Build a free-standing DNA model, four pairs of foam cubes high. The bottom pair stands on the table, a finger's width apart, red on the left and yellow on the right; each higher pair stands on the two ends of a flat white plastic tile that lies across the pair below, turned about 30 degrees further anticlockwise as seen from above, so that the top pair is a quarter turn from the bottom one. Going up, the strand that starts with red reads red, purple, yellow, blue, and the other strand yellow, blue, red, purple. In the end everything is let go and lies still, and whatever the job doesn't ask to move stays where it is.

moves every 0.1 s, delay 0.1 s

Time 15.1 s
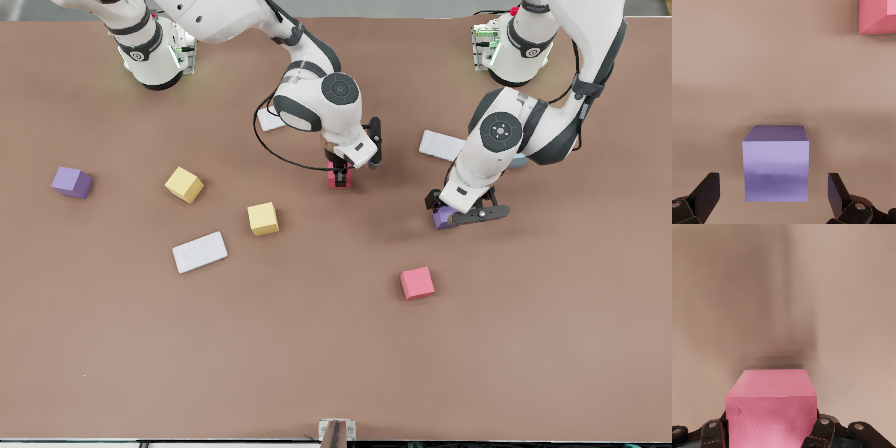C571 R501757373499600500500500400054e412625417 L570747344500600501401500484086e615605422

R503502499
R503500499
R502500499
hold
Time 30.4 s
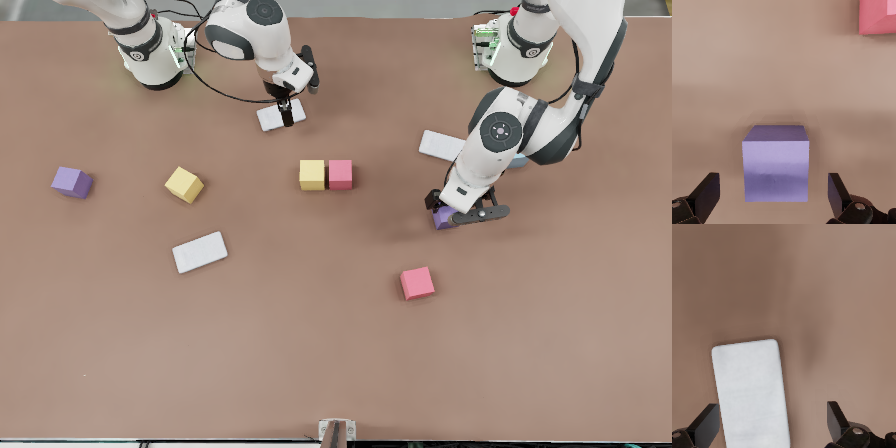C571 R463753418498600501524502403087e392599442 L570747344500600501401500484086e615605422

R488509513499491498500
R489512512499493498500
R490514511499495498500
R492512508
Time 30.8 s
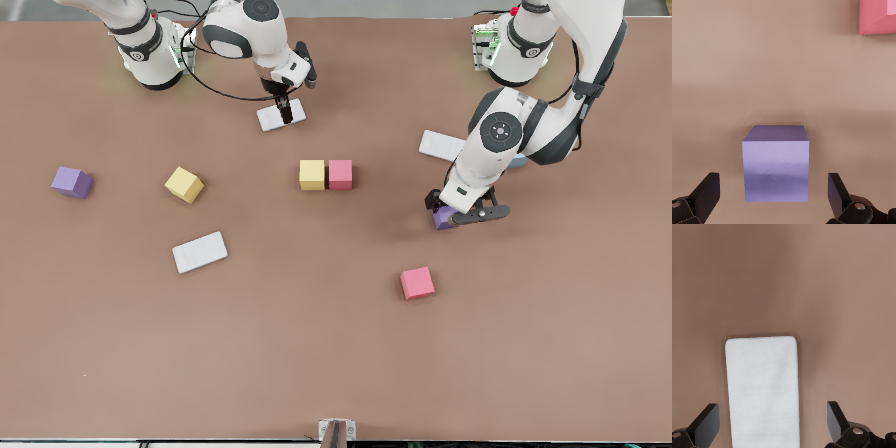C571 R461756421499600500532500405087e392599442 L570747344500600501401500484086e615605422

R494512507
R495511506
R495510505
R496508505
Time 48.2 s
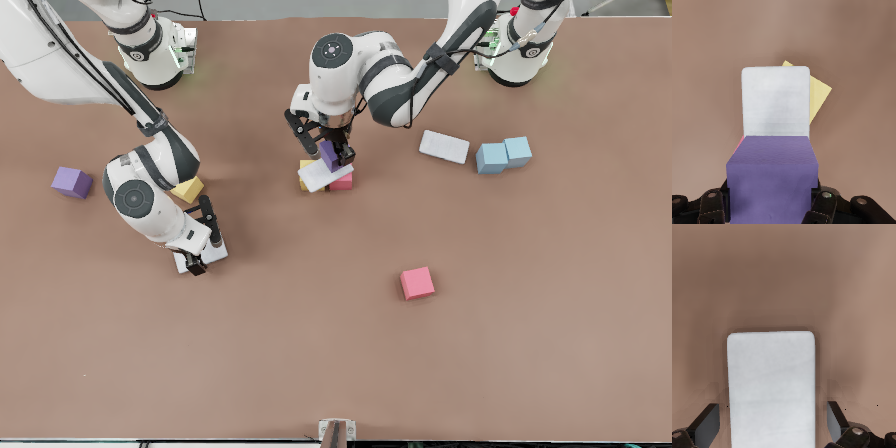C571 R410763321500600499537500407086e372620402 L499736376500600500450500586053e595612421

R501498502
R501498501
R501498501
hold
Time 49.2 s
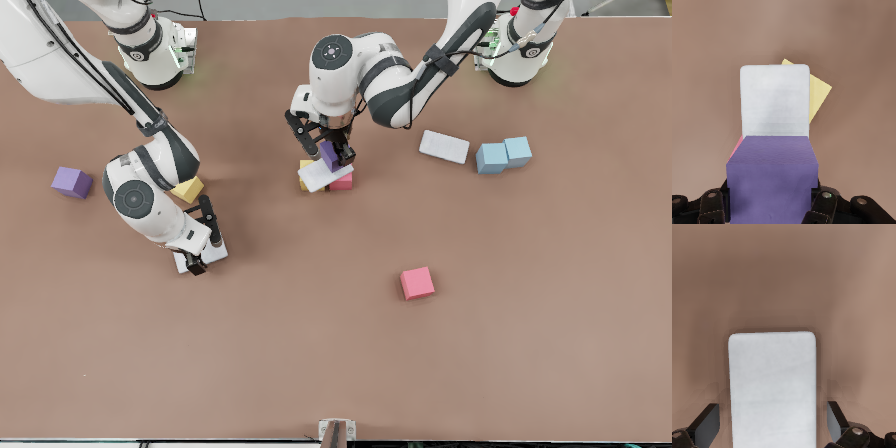C571 R410763321500600500537500407086e372620402 L499737376500600500450500586053e594613421

L501513498
L500508497
L499504496
L499501496
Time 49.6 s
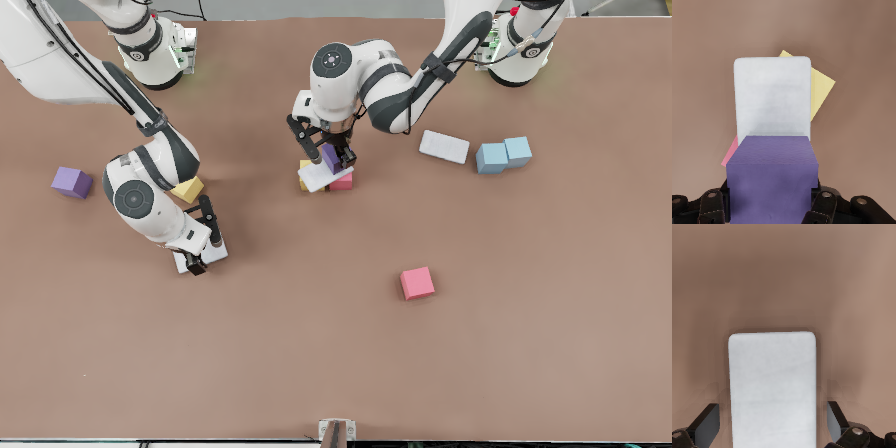C571 R410763321500600500537500407086e372620402 L500740377501600502450499587053e594614420

L498500496
L498500496
L499501497
L500501499
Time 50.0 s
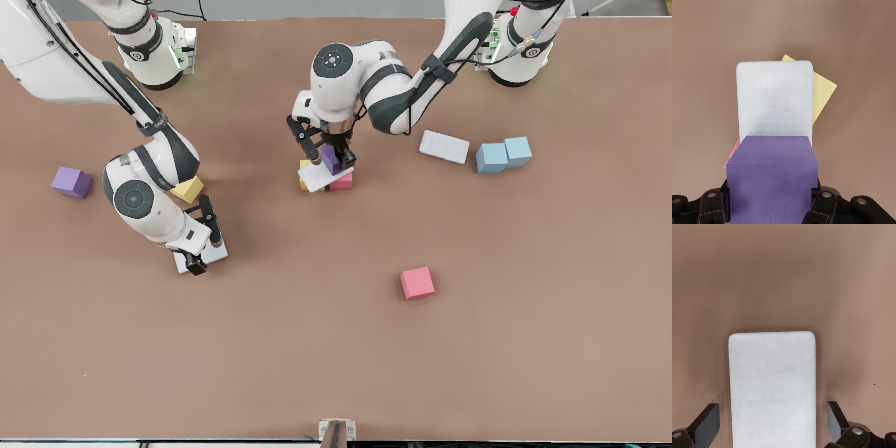C571 R410763321500600500537500407086e372620402 L499740376500600501450499587053e594614419

L501501501
L501501502
L501501502500499499533
L501501502500500499533
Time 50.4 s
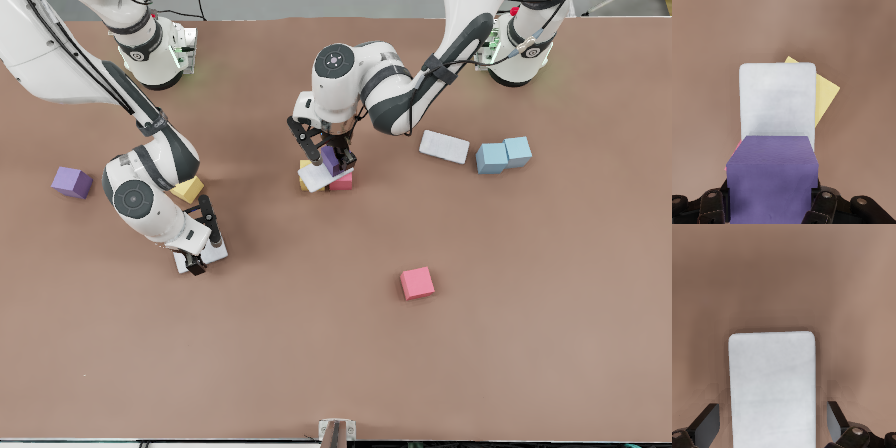C571 R410763321500600500537500407086e372620402 L500741376500600500449500586053e594614419

L500500501500500500533
L501499500500500500525
L501492500500500500514
L501485500
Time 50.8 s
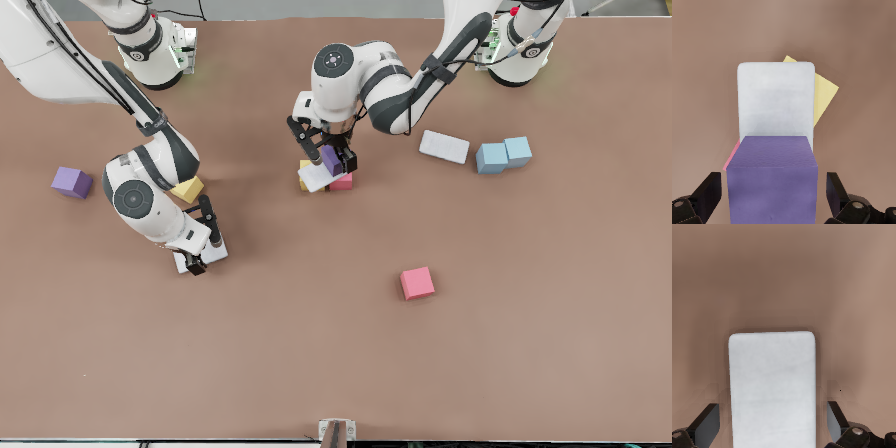C571 R410763321500600500537500407086e372620402 L499741376500600500449500586085e593614420

L503470500
L505457501
L519456504
L533461507
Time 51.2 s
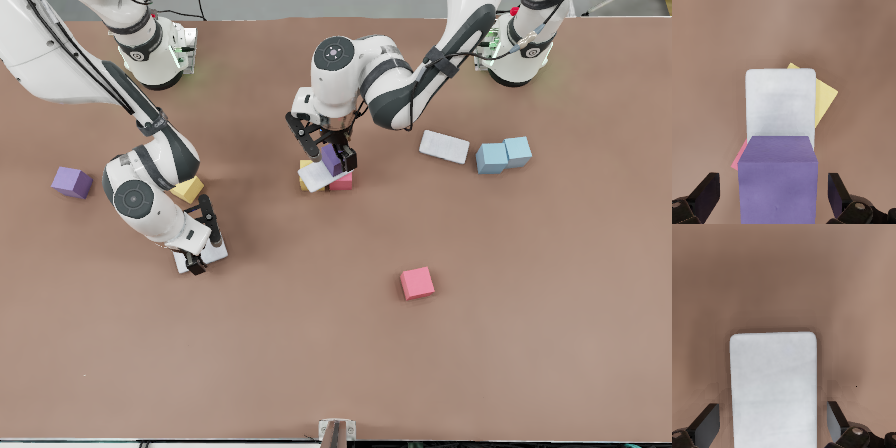C571 R410763321500600500537500407086e372620402 L499736375499600498449501586086e595612422

L547474509503503499500
L556486511503505499500
L559492512503507499500
L557495512503508500500
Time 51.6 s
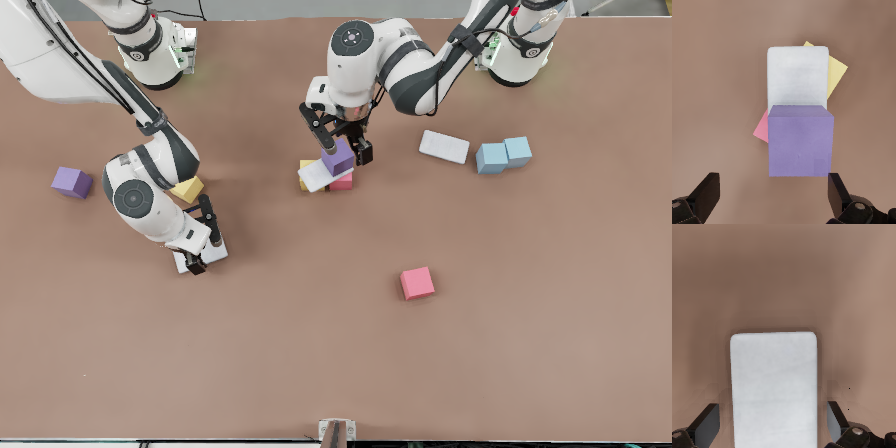C571 R410763321500600500537500407086e372620402 L510729375500600498450502586086e601606428

L555496512502508501500
L554496512502508501500
L553498511501508501500
L552499511501509501500
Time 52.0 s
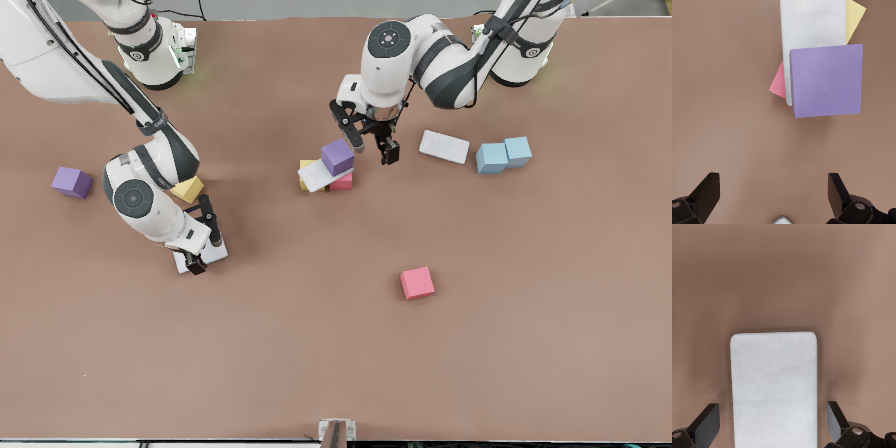C571 R410763321500600500537500407086e372620402 L525730376501600500455501589086e608601434

L551501511501509501500
L551502510500508501500
L551503509500508501500
L551503508500508502500
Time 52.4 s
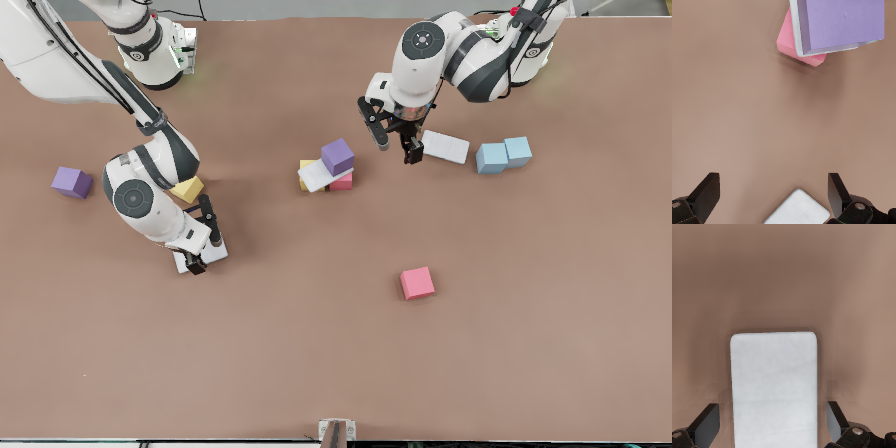C571 R410763321500600500537500407086e372620402 L540732378501600500462500593086e613597441

L551503508500508502500
L552502507500508501500
L551502507500508501500
L550502506499508501500
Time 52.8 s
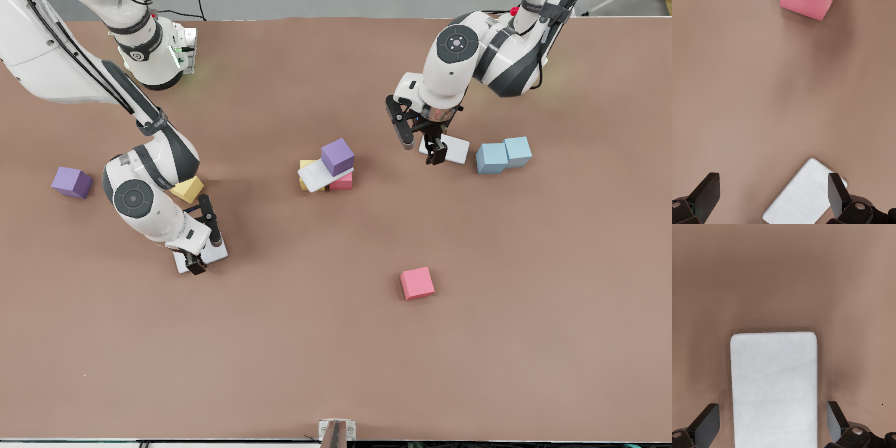C571 R410763321500600500537500407086e372620402 L554735379501600501469500595086e616595447

L550502506499508502500
L550503506499508502500
L551503506500508501500
L550503506499508501500
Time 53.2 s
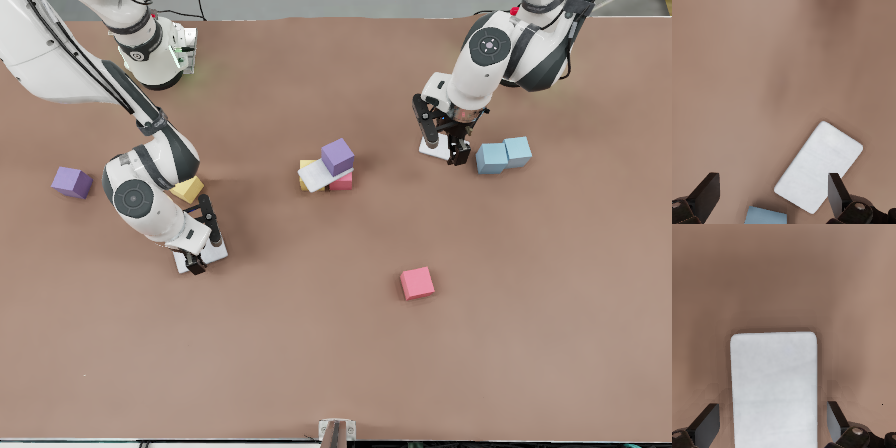C571 R410763321500600500537500407086e372620402 L568738380501600501475499597086e619594452

L549503506499508501500
L548503506499508501500
L542501506499508501500
L535500505499508502500
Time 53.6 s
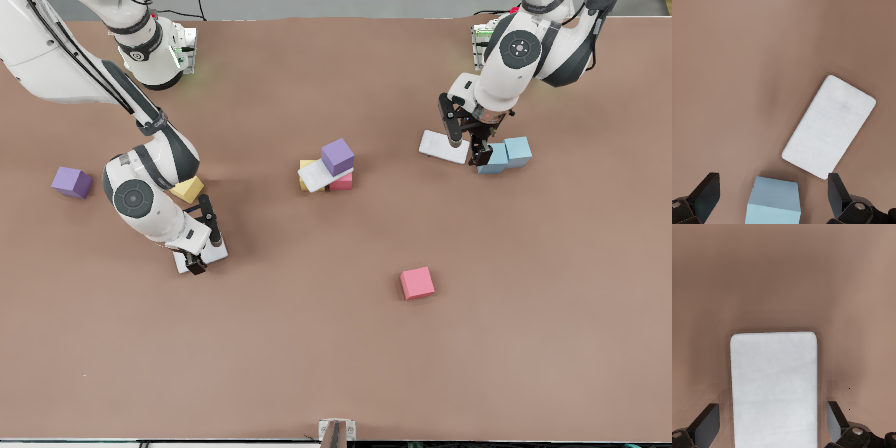C571 R410763321500600500537500407086e372620402 L583741381501600501482500598086e622593455

L528498504499508502500
L524498503500508502500
L522498503500508501500
L521498502499508501500
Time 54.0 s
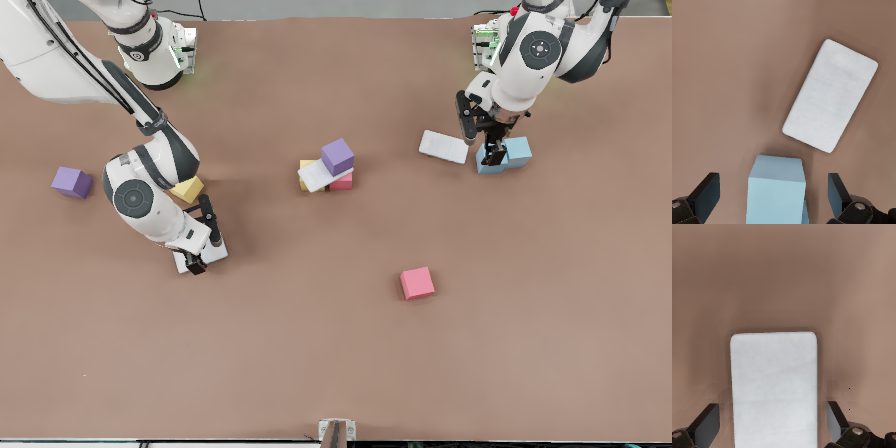C571 R410763321500600500537500407086e372620402 L591742382501600501489499599086e624593457

L521499502499507501500
L522500502499507501500
L518499502499505501500
L516500501499504501500
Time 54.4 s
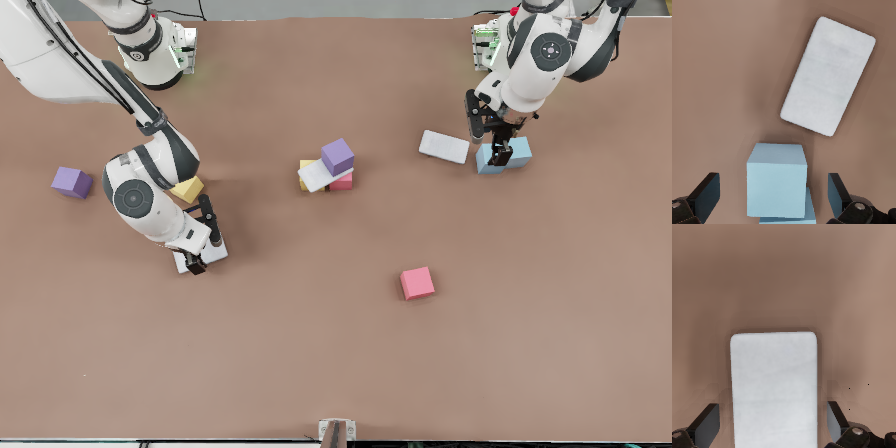C571 R410763321500600500537500407086e372620402 L596744383501600501495499600086e625593457

L513500501499503501500
L513501501499503501500
L511501500
L510502500
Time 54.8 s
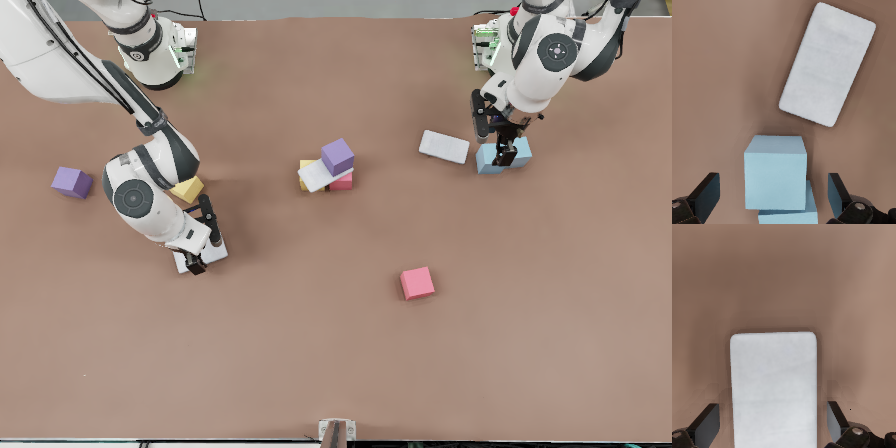C571 R410763321500600500537500407086e372620402 L599745383501600501496499600086e625593457

L509504500
L509506500
L508506499
L507505499
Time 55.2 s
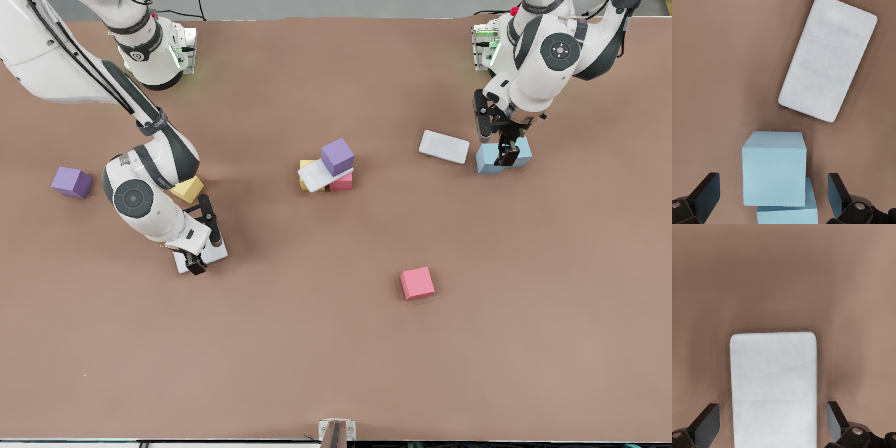C571 R410763321500600500537500407086e372620402 L601746384500600500496500600086e625593457

L505504498
L504503498
L504503498
L504503498
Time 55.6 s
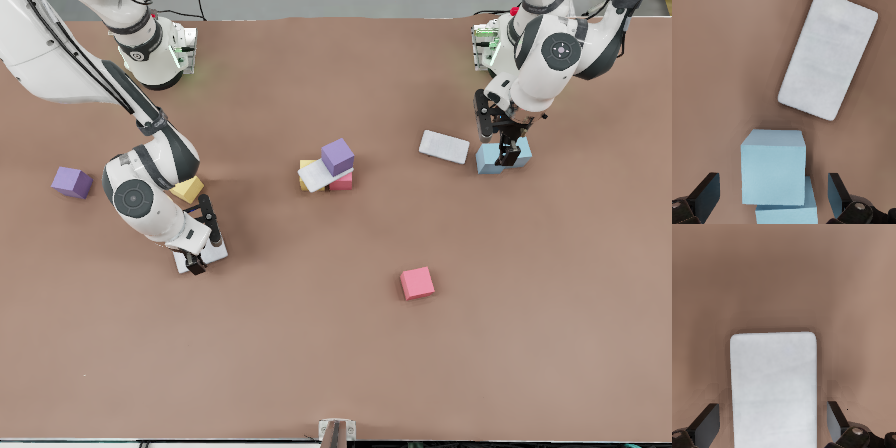C571 R410763321500600500537500407086e372620402 L601746384500600499497501600086e625593456

L503503498
L501502499
hold
L498500499
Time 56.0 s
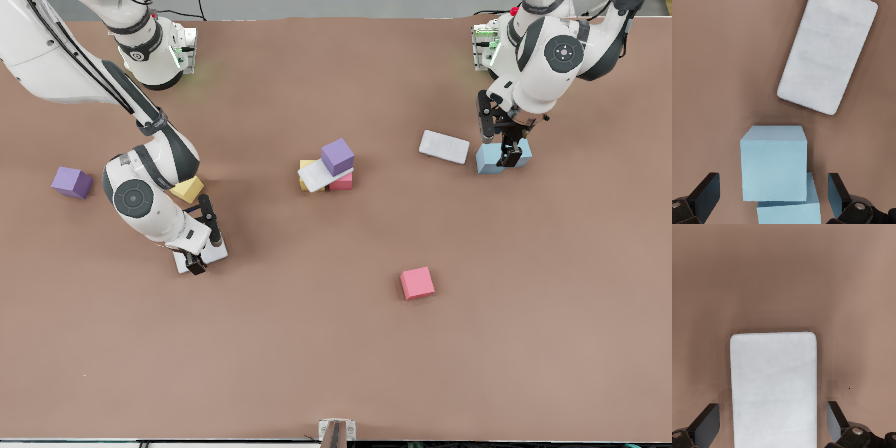C571 R410763321500600500537500407086e372620402 L603747383500600500498500600086e625593456

L498499499
L498499499
L498499499
L498499499
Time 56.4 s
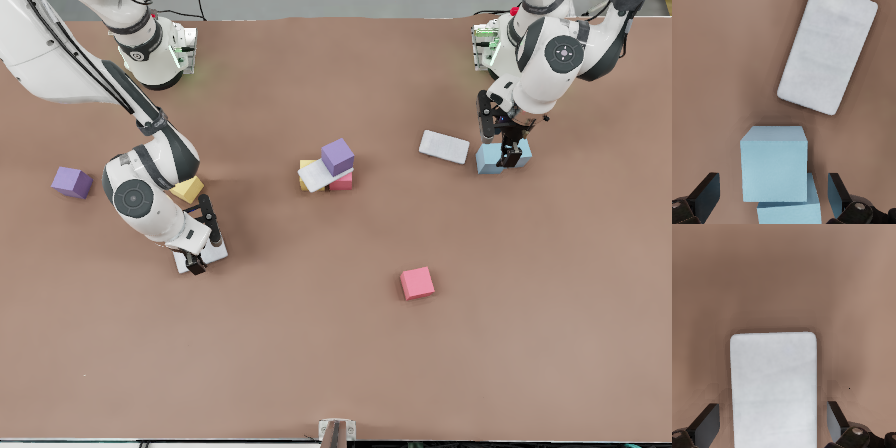C571 R410763321500600500537500407086e372620402 L603747383500600500498500600086e625593455

hold
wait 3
L501507500
L500513499
L500521498
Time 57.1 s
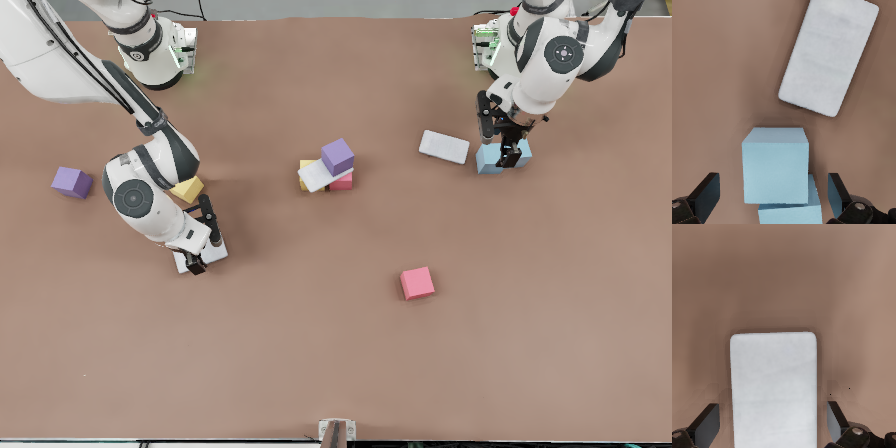C571 R410763321500600500537500407086e372620402 L602748383500600500498500600086e625593454

L500528497
L500529497
L500529497
L499521497
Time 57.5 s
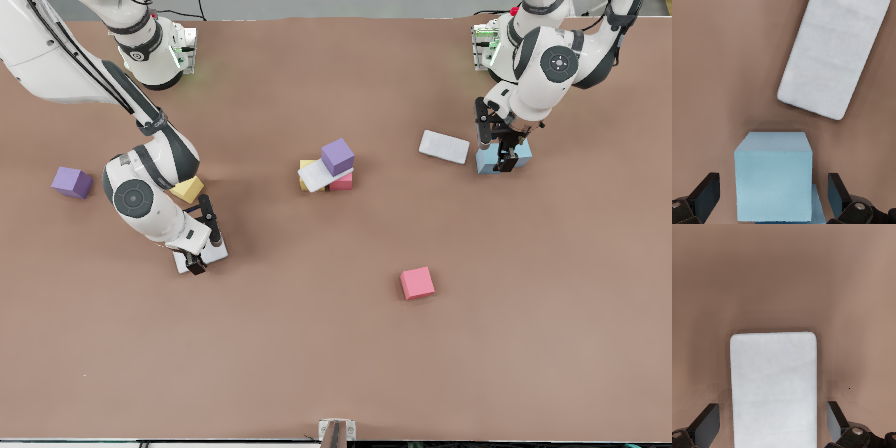C571 R410763321500600500537500407086e372620402 L602753383499600500498500600086e624594447

L499514498
L499507499499498499460
L501502499499498499460
L501499500499498499460
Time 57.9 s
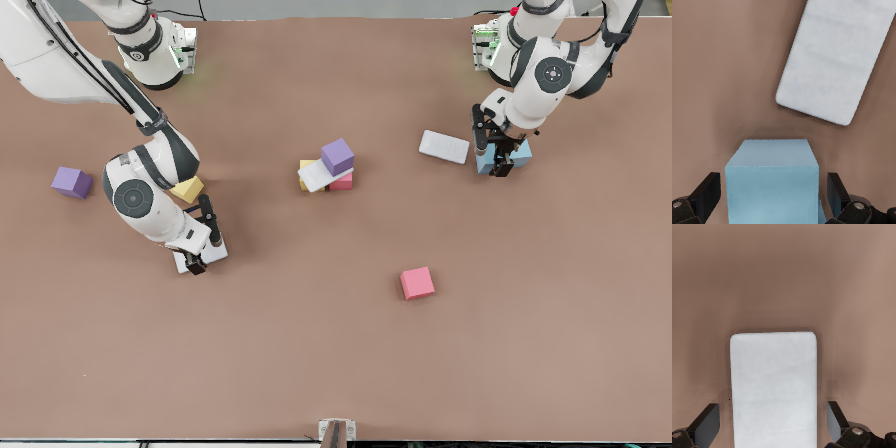C571 R410763321500600500537500407086e372620402 L602759383499600501499499600078e623596438

L502498499499499499460
L502498500499499499460
L502499500499499499460
L502492500499499499460
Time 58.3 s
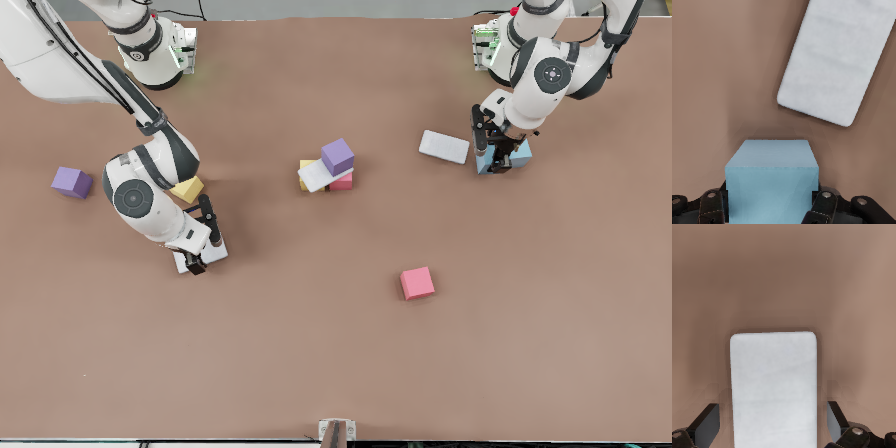C571 R410763321500600500537500407086e372620402 L602759383499600501498499600054e623596438

L502485500499499499460
L502470500
L502455501
L499436502
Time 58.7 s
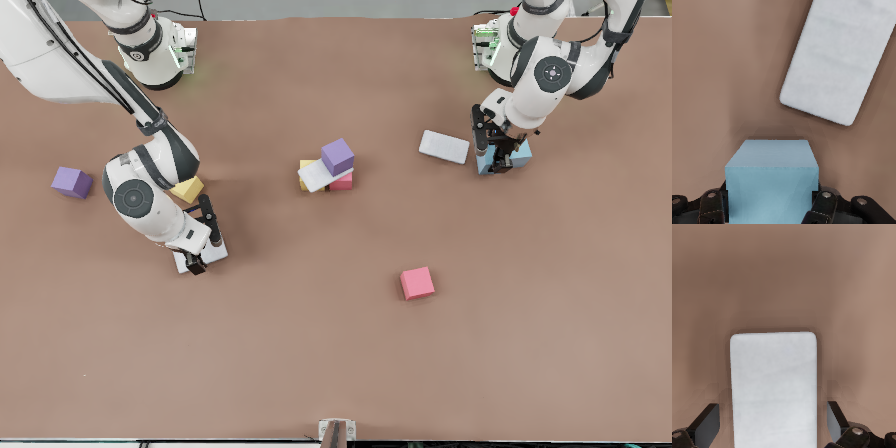C571 R410763321500600500537500407086e372620402 L602758382500600501498499600054e623596439

L495422503
L477421503
L460426503
L446438502499500502490
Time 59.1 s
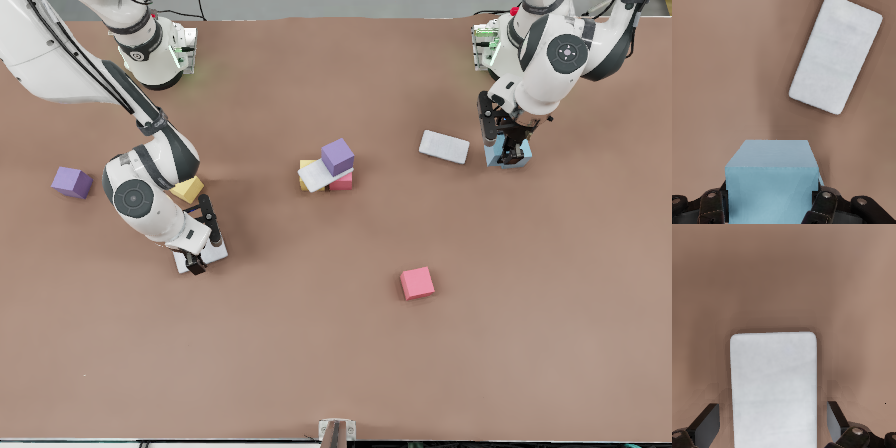C571 R410763321500600500537500407086e372620402 L601739380502600501496499600054e626593460

L438449502500497502490
L440460501501495502490
L444467500502494502490
L461478502502496502490
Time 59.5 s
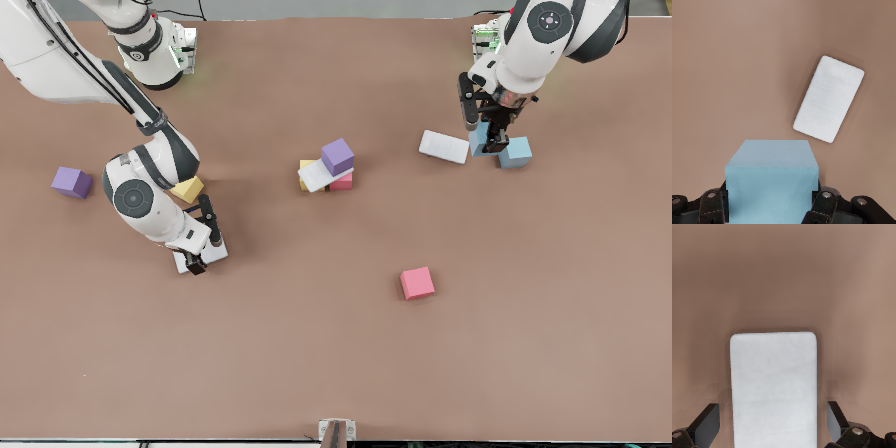C571 R410763321500600500537500407086e372620402 L586724378502600498494502600054e626593471

L461485502503495502490
L458491502503495503490
L449495502504494503490
L443498501504494502490
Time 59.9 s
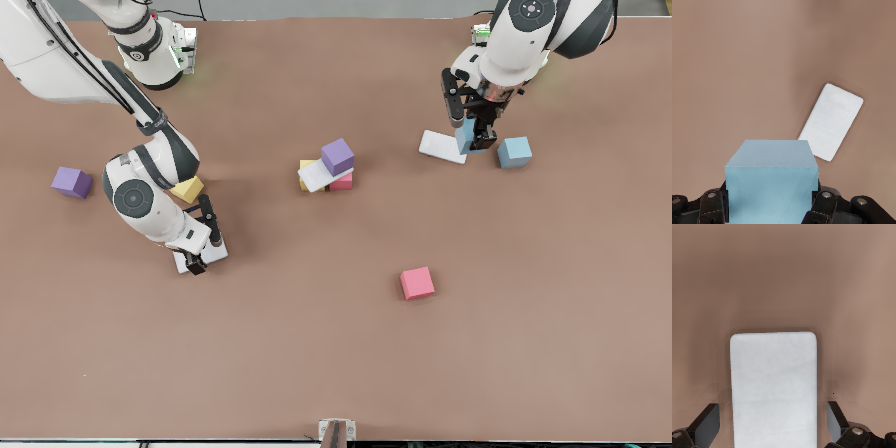C571 R410763321500600500537500407086e372620402 L576718377502600497488504599054e625593470

L440500500504493502490
L440501499504494502490
L442502498504494501490
L444502496504494500490
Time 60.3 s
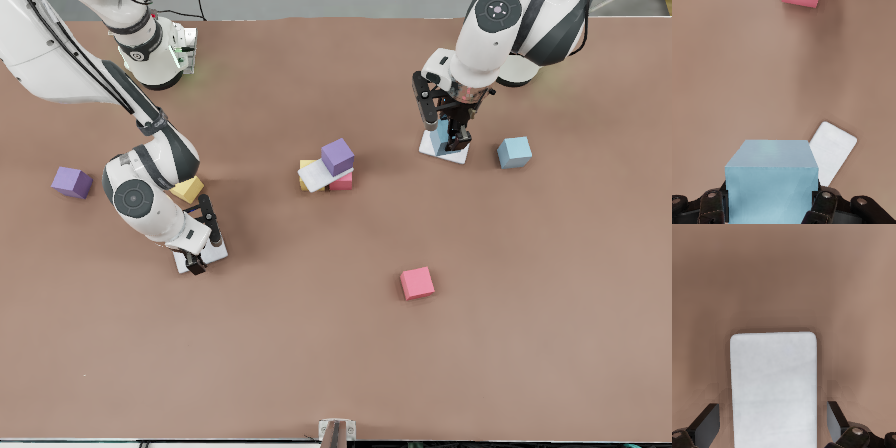C571 R410763321500600500537500407086e372620402 L563718376500600497482503598054e622593464

L445501496504494500490
L445501496504494500490
L445501497503494500490
L445501497503495500490
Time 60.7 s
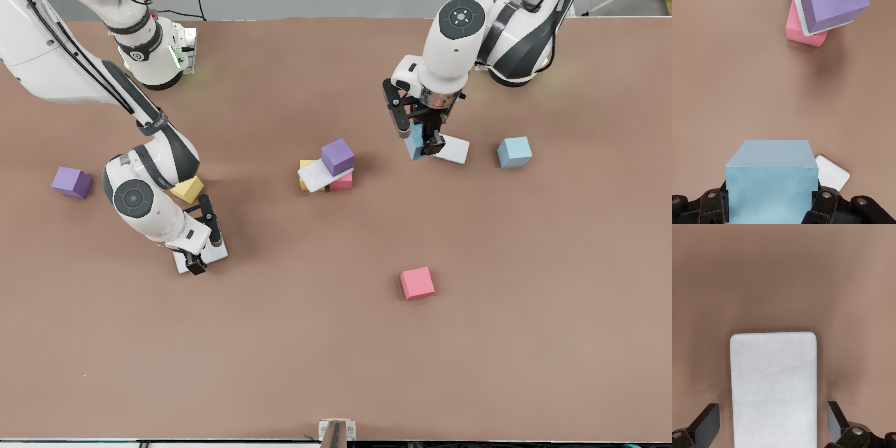C571 R410763321500600500537500407086e372620402 L546718373500600498474502596054e617594452

L445501498503495499490
L445500498503495499490
L444500498503494499490
L444500497503494500490
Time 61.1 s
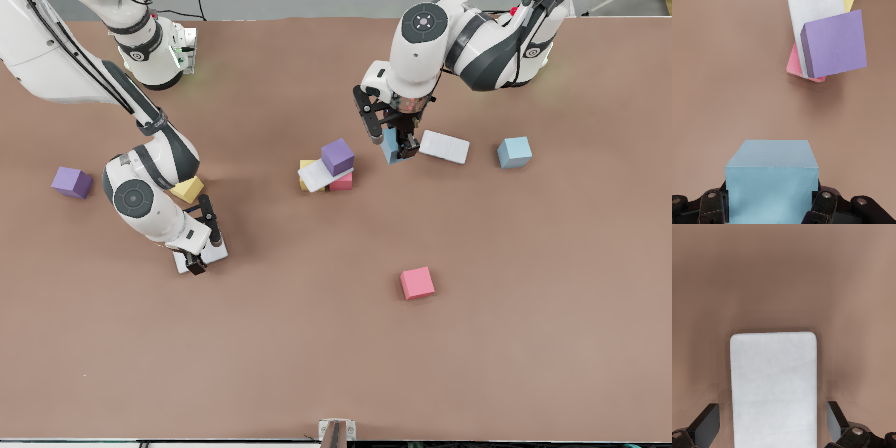C571 R410763321500600500537500407086e372620402 L532718371500600498467502594054e613597442

L444501497503494500490
L444501497503494499490
L444501498503494499490
L444501498503494499490
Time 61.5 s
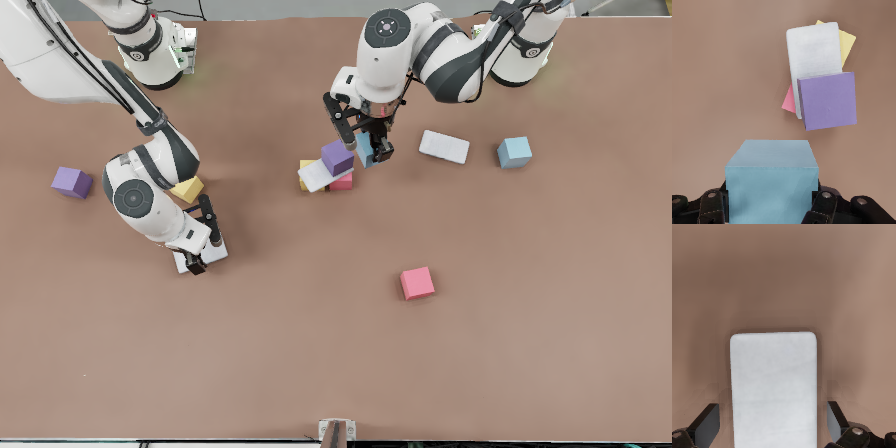C571 R410763321500600500537500407086e372620402 L518718369499600498460502592054e608601433

L444501497503495499490
L445501496502495499490
L445502496502495499490
L445502496502494499490
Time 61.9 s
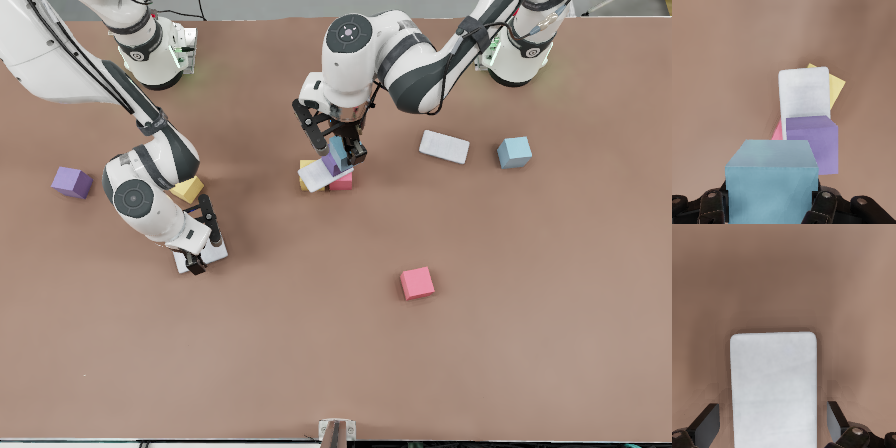C571 R410763321500600500537500407086e372620402 L505718368499600499455501589054e602607426

L446503497502496498490
L446504497502497498490
L455509498
L464514500
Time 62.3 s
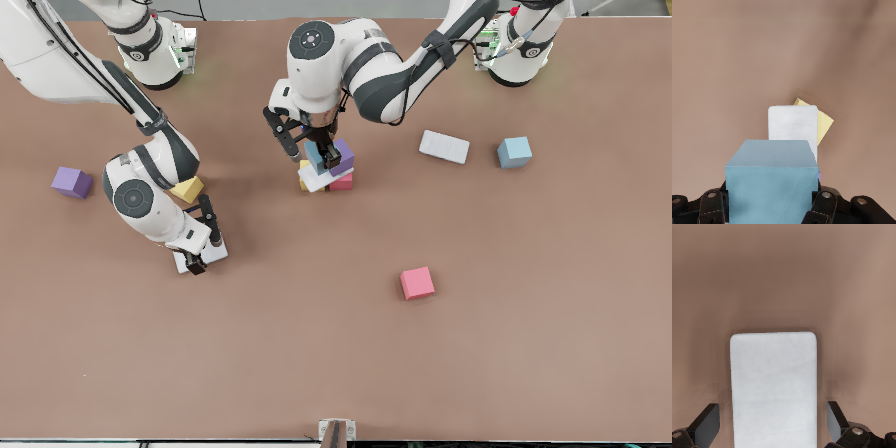C571 R410763321500600500537500407086e372620402 L490719365499600499450500587054e592615419

L476518501
L484519503
L490518504
L492517505
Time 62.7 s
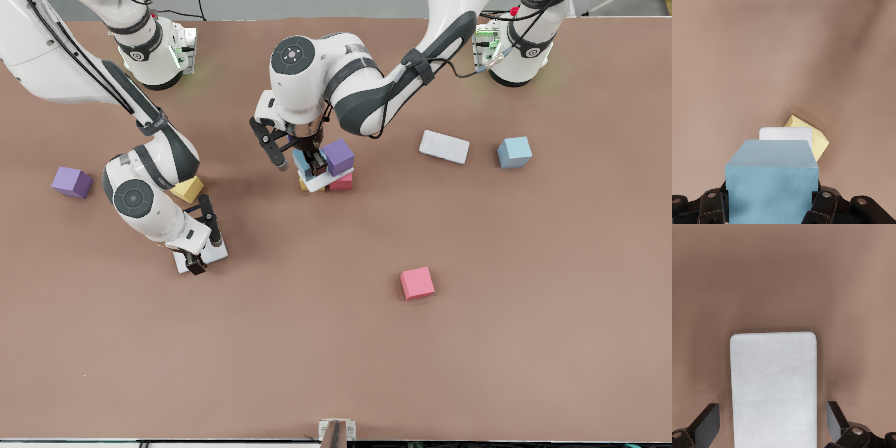C571 R410763321500600500537500407086e372620402 L484725364500600500449500586054e587622416

L492517506
L490517506
L490512506
L490512506
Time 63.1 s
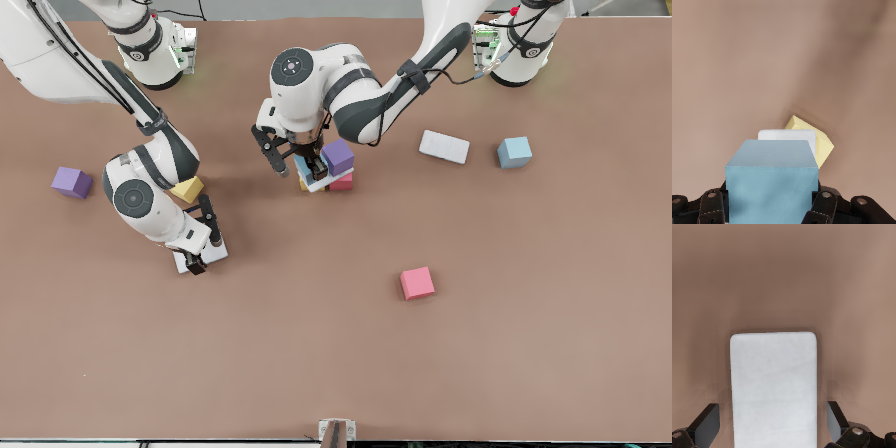C571 R410763321500600500537500407086e372620402 L484730364501600501449500586054e586624415

L491510506
L491510506
L491509506
L491509507
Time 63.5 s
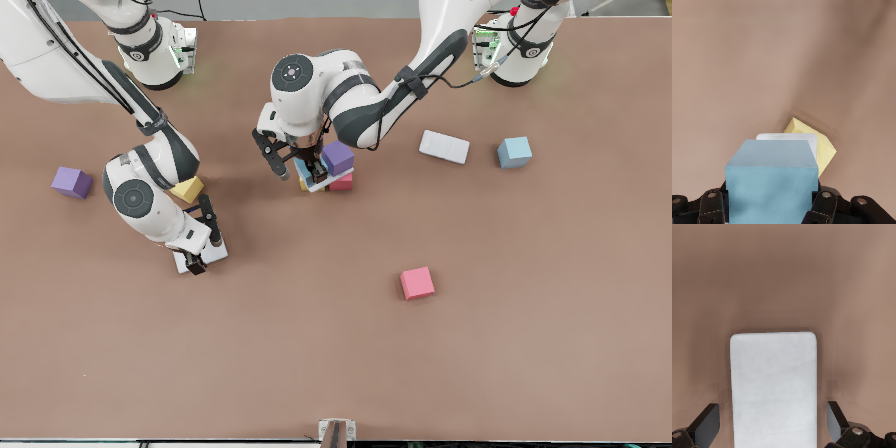C571 R410763321500600500537500407086e372620402 L484733364501600501449499586054e585625414

L492509507
L492510507
L492508507
L492506507
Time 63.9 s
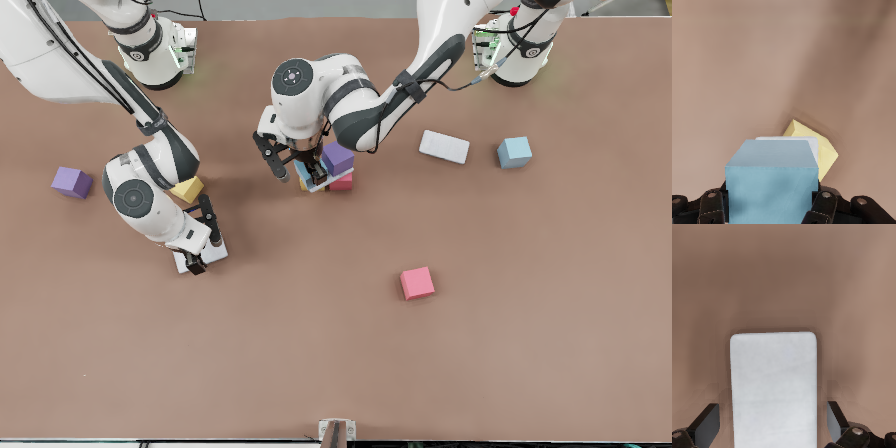C571 R410763321500600500537500407086e372620402 L484735364501600501449499586054e584627413

L493503507
L493501507
L493500507
L493500507
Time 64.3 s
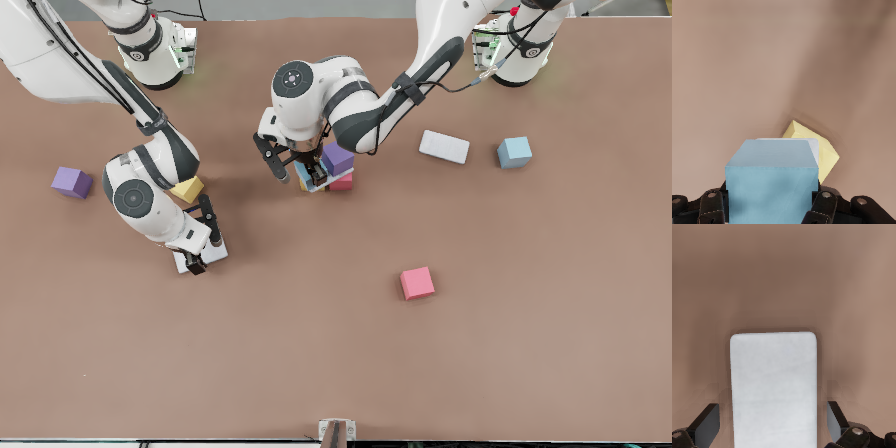C571 R410763321500600500537500407086e372620402 L483736364501600501449499586054e584627413

L494500506
L496500504
L498500501
hold
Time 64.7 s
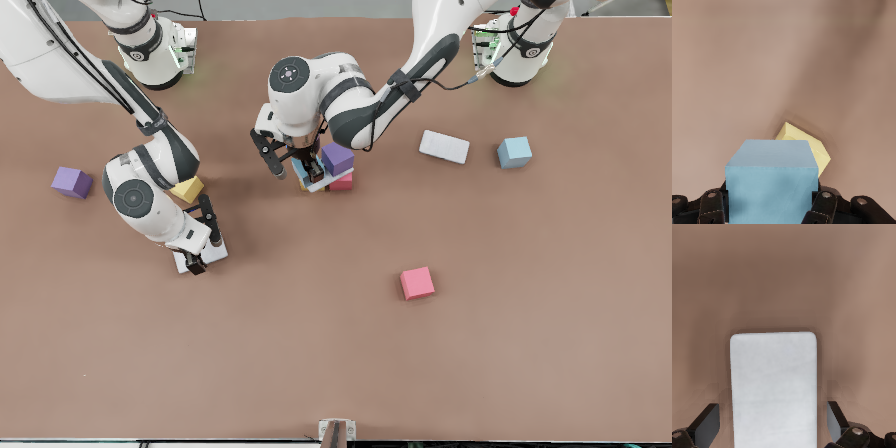C571 R410763321500600500537500407086e372620402 L482737366501600501450500587054e583627414

L501499498
hold
hold
hold
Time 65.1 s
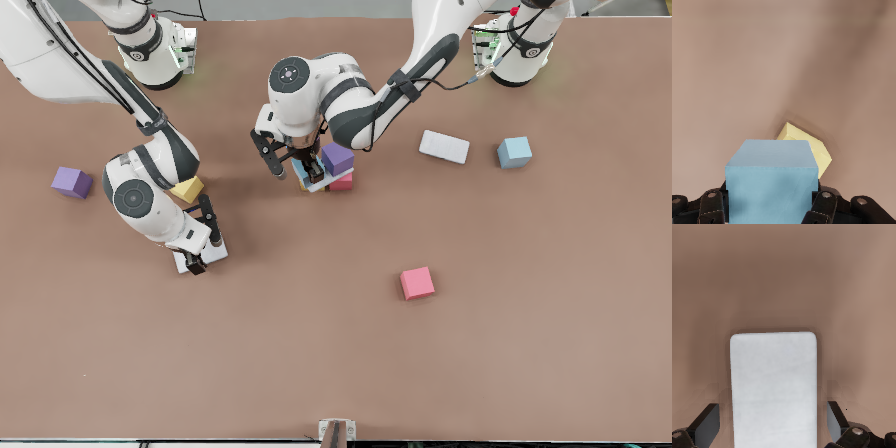C571 R410763321500600500537500407086e372620402 L482737365501600500450500586054e583627414

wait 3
R501502500 L503505502
R501504500 L505510504
R501506500 L507514505
R501508499 L508517505
R501509499 L507514504
R501508499 L505509503
R501506498 L504505501
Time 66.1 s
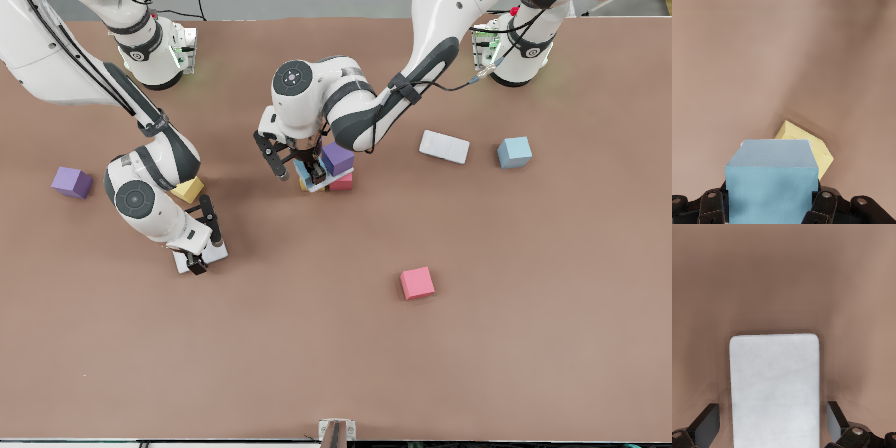C571 R410764322500600500537500407086e372620402 L483740367501600501450500587054e583627414

R500504498 L503503501
R500502497 L503503501
R500501497 L503503501
R500501497 L503503501
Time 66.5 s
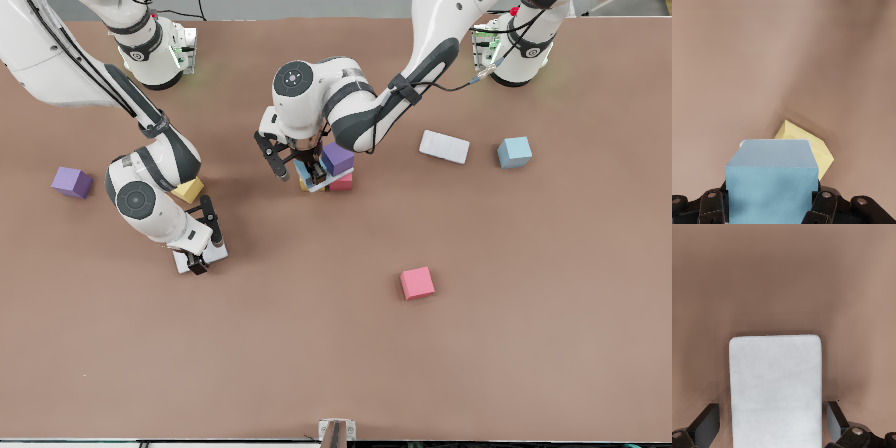C571 R410765322500600500537500407086e372621401 L483740367501600501450500587054e583627414

R500501497 L503501501
R500501497 L502500501
R500502498
R500501499500500500493 L501499501500499500533
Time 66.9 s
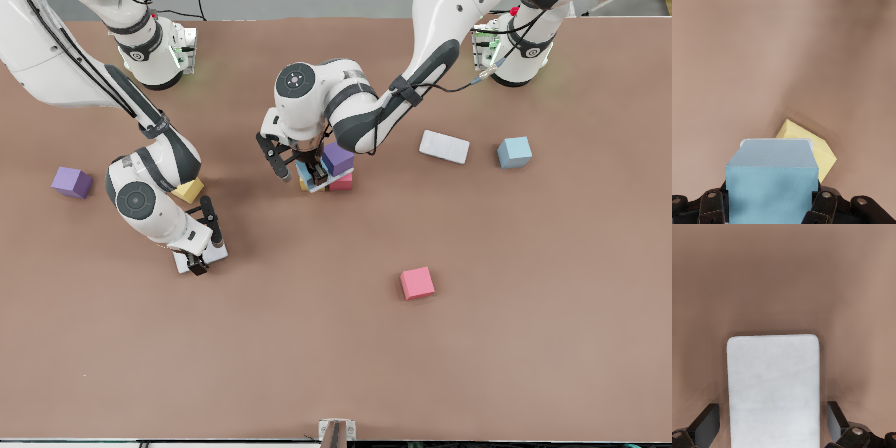C571 R410765321500600500537500407086e372621401 L484741366500600501450500586054e583627414

R500501499500500500493 L500499501500499500533
R500500500500500500490 L501499501500500500533
L501499501500500500525
R499499500500500501494 L501492500500500500513
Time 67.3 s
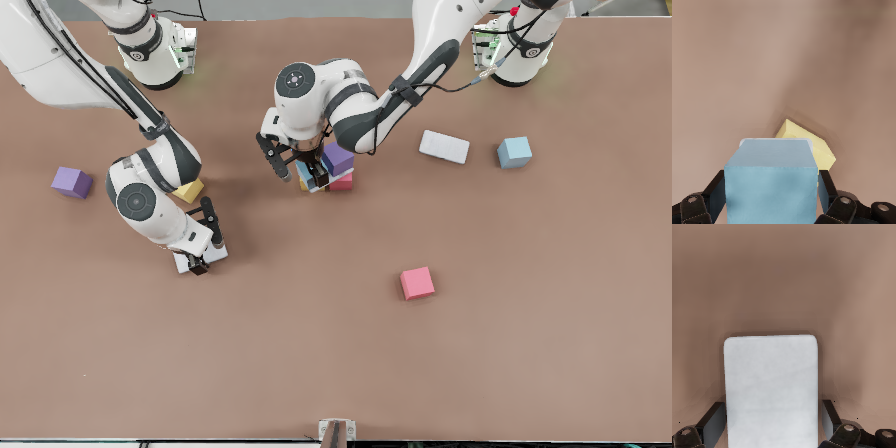C571 R411766321500600500537500407078e372622401 L484742367500600501449500586078e583627414

L501486500
R499500501500500501493 L502472499
R499501502501500500495 L504460498
R499501502501500500460 L515461490
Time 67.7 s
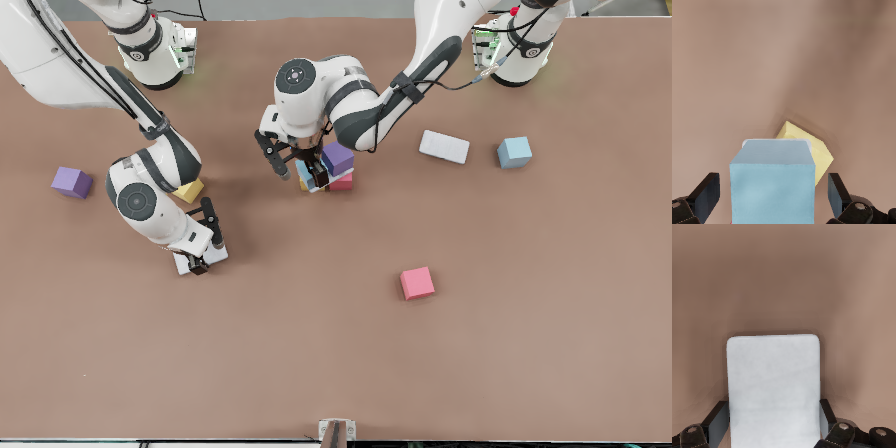C571 R411766321500600500537500407074e372622401 L483738366499600500449500586086e584626414

R499501502501500500460 L524466483
R500494503501500500460 L531480476502502499500
R500487503 L535491473503504499500
R505475506501501500490 L536499474504505499500
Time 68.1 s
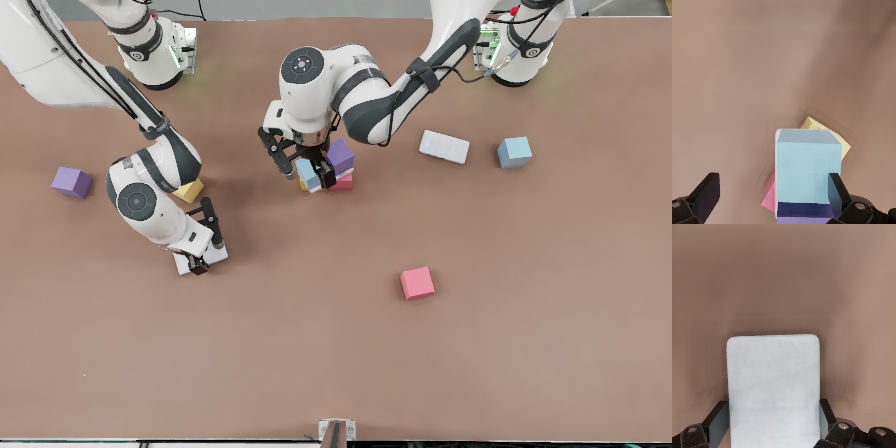C571 R411766321500600500537500407074e372621401 L489728359500600497449503586086e589622415

R510463509501502500490 L534501475505506500500
R517453514501507500490 L530501477504506500500
R522449519501511500490 L527500478504506501500
R520456521501511499490 L520499485503505501500
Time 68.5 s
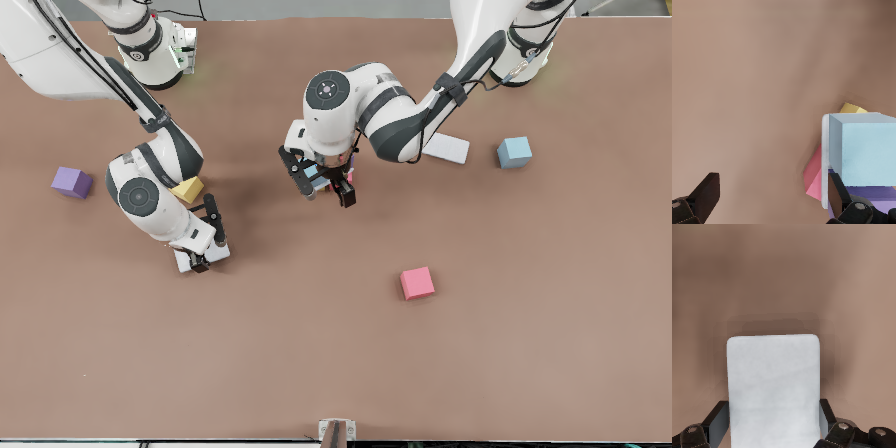C571 R414759321499600500534500406074e373618404 L500729348501600498452503588086e593621412

R523459526501515499490 L520501484503506501500
R525462529501520499490 L522503481503506501500
R528466530501524499490 L526506476503506501500
R530469531501526499490 L528508472503506502500
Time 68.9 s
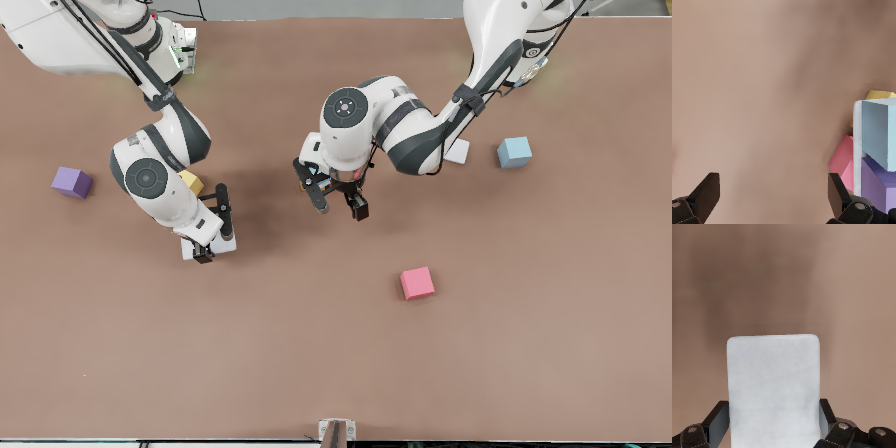C571 R421749325499600499518499402074e376613410 L507730341502600498456502590086e596621410

R530472531501527499490 L529510469503506502500
R529474530501527499490 L527512469503507502500
R527475529501527498490 L525514469503507502500
R527475528501527498490 L522516469503507502500
